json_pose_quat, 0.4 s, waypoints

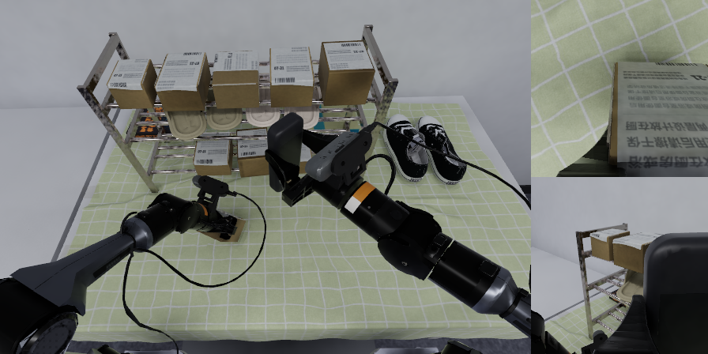R 300 -16 406, 73 69 0, 69 -73 -1, 62. L 325 150 90, 36 -17 -92, -42 -91 0, 77. Camera -5 7 749, 58 3 -82, 0 -100 -3
{"right": {"position": [0.300, -0.016, 0.406], "rotation": [0.264, -0.659, -0.257, -0.656], "gripper": 0.062}, "left": {"position": [0.325, 0.150, 0.090], "rotation": [0.046, 0.956, -0.209, 0.201], "gripper": 0.077}}

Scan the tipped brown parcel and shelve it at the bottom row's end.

{"right": {"position": [0.313, 0.007, 0.411], "rotation": [0.265, -0.660, -0.257, -0.654], "gripper": 0.021}, "left": {"position": [0.332, 0.153, 0.118], "rotation": [0.084, 0.896, -0.189, 0.392], "gripper": 0.059}}
